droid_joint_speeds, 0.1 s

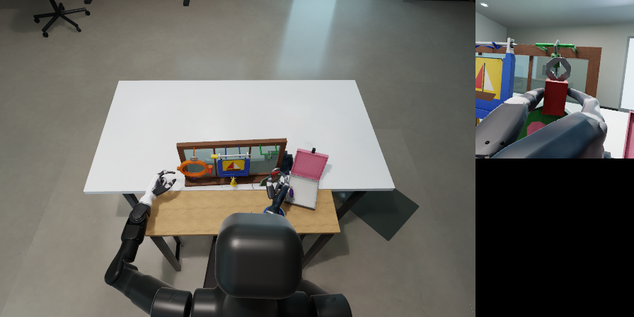R joints -24 6 19 1 -1 9 -55, 521 -103 206, 86 38 35, 37 -92 10, 28, tips 2 90 168, 1 138 182, -12 97 120, -32 101 120, -51 103 118. L joints -24 48 -20 22 -49 -7 -10, 522 322 145, 31 -95 8, 95 31 1, 27, tips -13 110 156, -14 160 161, 5 116 106, 20 117 104, 41 119 104. Camera -81 41 1200, 56 1 -83, 3 -100 1

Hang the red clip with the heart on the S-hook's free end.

[-0.04, 0.05, 0.04, 0.05, -0.17, 0.15, -0.13, 1.00, 0.000, 0.000, 0.000, 0.000, 0.000, 0.000, 0.000, 0.000, 0.000, 0.000, 0.000, 0.000, 0.000, 0.000, 0.000, -0.02, 0.04, 0.01, -0.04, -0.02, 0.05, 0.01, 0.63, 0.000, 0.000, 0.000, 0.000, 0.000, 0.000, 0.000, 0.000, 0.000, 0.000, 0.000, 0.000, 0.000, 0.000, 0.000]
